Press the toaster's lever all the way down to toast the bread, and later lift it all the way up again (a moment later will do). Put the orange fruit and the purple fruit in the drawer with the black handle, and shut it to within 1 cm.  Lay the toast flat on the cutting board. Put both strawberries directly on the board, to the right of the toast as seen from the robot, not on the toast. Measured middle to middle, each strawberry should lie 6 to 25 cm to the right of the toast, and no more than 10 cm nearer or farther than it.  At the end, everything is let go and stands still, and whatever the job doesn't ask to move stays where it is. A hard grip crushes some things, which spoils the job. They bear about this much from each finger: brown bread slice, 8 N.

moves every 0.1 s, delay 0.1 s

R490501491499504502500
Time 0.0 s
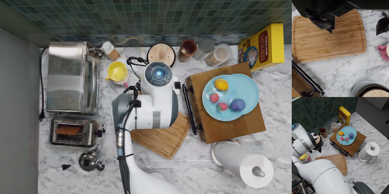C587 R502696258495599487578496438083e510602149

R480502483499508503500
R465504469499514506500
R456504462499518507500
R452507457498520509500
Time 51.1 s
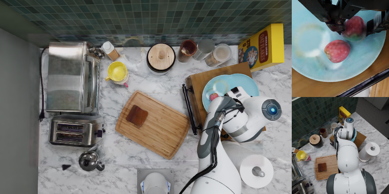C587 R597725249501600501528499596046e522609163

R497457497
R487468494
R479478492
R463494486
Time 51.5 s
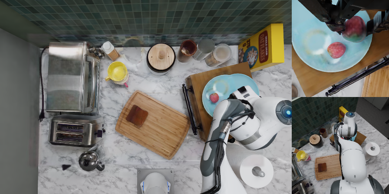C587 R593710247500600501528499596046e522605154

R454502482
R444509480
R443510480
R442510479
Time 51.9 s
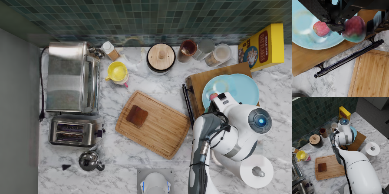C587 R573711240500600500528500596046e522601137

R442509479
R442510479
R442512479
R445520480
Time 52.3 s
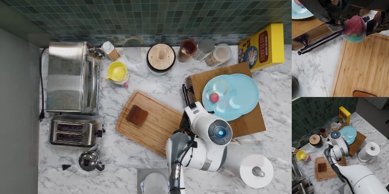C587 R547715231500600500527500596046e523600121

R448527482
R455538485
R460544487
R471548490
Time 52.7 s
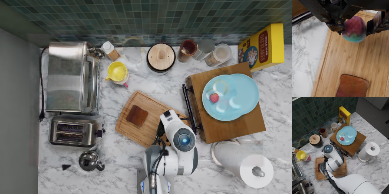C587 R526728223500600500527500596046e522600117

R478547494
R485542497
R487538498
R493531500
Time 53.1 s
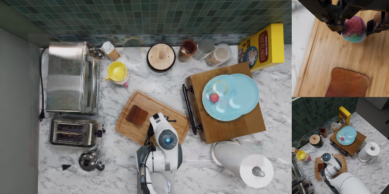C587 R517747220501600500527499596046e519600128

R497527501
R500519502
R500514501
R500506501500500501525
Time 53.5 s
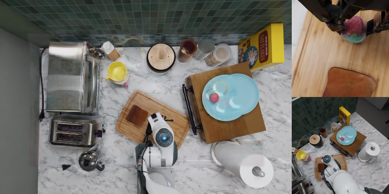C587 R516757220501600501528499596046e515600138

R500502501500500501525
R500500501500500500526
R500500501500500500519
R500500501500500500511
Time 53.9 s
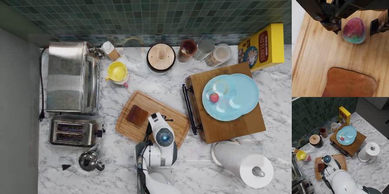C587 R516758220500600501527499596065e515600140

hold
hold
hold
R500486500
R500472500
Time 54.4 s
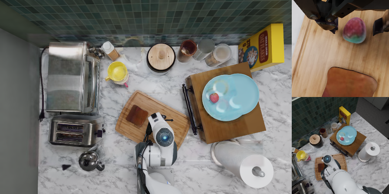C587 R516758220500600501527499596072e515600138

R507452500
R514444502
R524441506
R529442508
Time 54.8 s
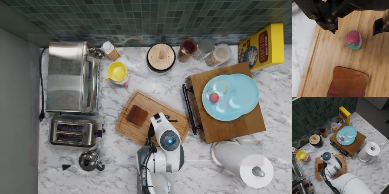C587 R519738221499600501527499596072e521600122

R538448513
R543452516
R550463522499501499505
R553471525498501499505
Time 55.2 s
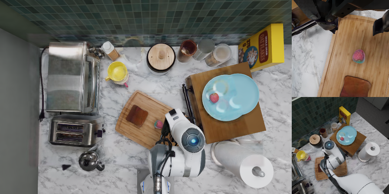C587 R535717228500600501528499596072e523601116

R556484529
R557491531
R558496532
R558498532
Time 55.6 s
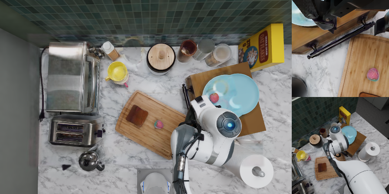C587 R559710240501600500528499596076e522600131

R556498532
R555498530
R546497525
R539497521
